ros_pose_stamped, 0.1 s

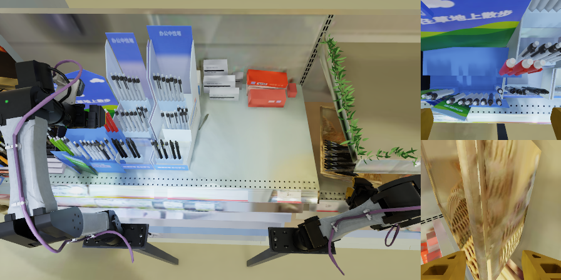R 208 -542 87, 85 -2 -53, -52 11 -84, 40. L 274 360 423, 46 1 -89, 1 -100 0, 93. Camera -121 -28 1033, 48 3 -88, 3 -100 -2
right_pose: {position: {x: 0.2076, y: -0.5425, z: 0.0875}, orientation: {x: -0.579, y: 0.655, z: -0.330, w: 0.356}}
right_gripper: {position: 0.0403}
left_pose: {position: {x: 0.2745, y: 0.3596, z: 0.4225}, orientation: {x: -0.972, y: -0.007, z: -0.236, w: 0.001}}
left_gripper: {position: 0.0930}

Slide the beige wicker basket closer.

right_pose: {position: {x: 0.2363, y: -0.5469, z: 0.0717}, orientation: {x: -0.583, y: 0.655, z: -0.335, w: 0.345}}
right_gripper: {position: 0.0398}
